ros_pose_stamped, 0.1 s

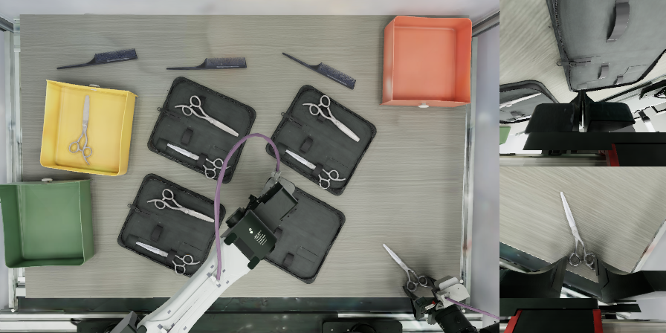R 126 -450 18, 58 27 -77, 42 -91 0, 56. L 268 -34 49, -12 -17 -98, -45 -87 20, 0. Camera 450 -5 844, -3 -2 -100, 1 -100 2
right_pose: {position: {x: 0.1263, y: -0.4500, z: 0.0180}, orientation: {x: -0.917, y: -0.203, z: -0.335, w: 0.072}}
right_gripper: {position: 0.0560}
left_pose: {position: {x: 0.2675, y: -0.0343, z: 0.0491}, orientation: {x: 0.966, y: -0.238, z: -0.036, w: 0.097}}
left_gripper: {position: 0.0000}

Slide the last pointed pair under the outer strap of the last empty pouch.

right_pose: {position: {x: 0.1254, y: -0.4473, z: 0.0240}, orientation: {x: -0.918, y: -0.201, z: -0.332, w: 0.079}}
right_gripper: {position: 0.0152}
